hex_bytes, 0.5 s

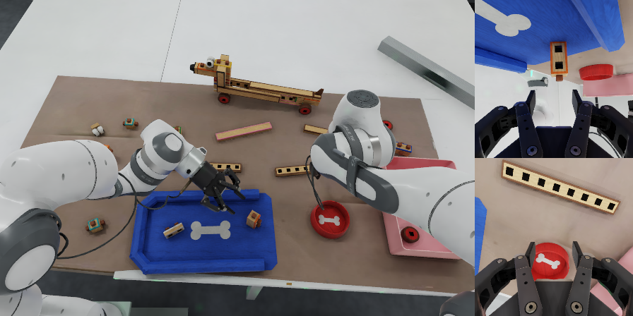R 296 845 452, 1 100 -1, 91 -1 41, 57. L 16 863 348, 73 51 -46, 55 -3 83, 55. Camera 975, 2 86 51, 100 -2 0

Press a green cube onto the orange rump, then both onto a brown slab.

873BAF7FE808815A0E5958078018168178047F55CD
